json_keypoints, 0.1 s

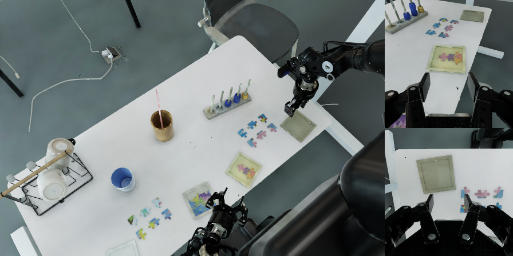R 314 -377 136, -13 -1 -99, 0 100 -1, 60. L 216 10 97, 36 -79 -50, -91 -41 0, 59. Camera 157 236 1108, 32 -24 -92, -60 -80 0
{"right": {"points": [330.3, -376.1, 255.3, 314.3, -416.9, 136.6, 314.3, -337.2, 136.0]}, "left": {"points": [173.0, 105.0, 157.1, 180.0, -6.0, 97.2, 251.9, 26.3, 97.6]}}

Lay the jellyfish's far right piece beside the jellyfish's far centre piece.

{"done": true}
